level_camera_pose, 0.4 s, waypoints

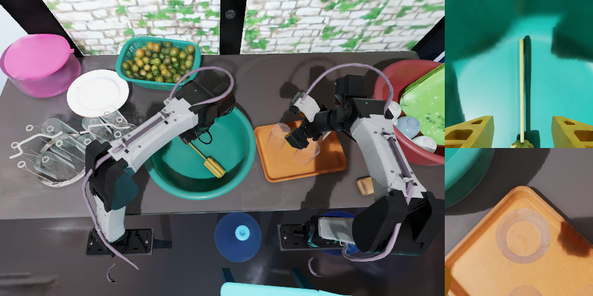R 233 646 350, -47 82 32, 59 2 81, 93. L -104 665 345, -32 91 28, 71 3 71, 37. Camera 823, 0 92 39, 100 0 0
R558662337453582532559502581093 L474666336468591528571503571037

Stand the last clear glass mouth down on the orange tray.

R558662337453582532558502581094 L474664336470591529571501571038
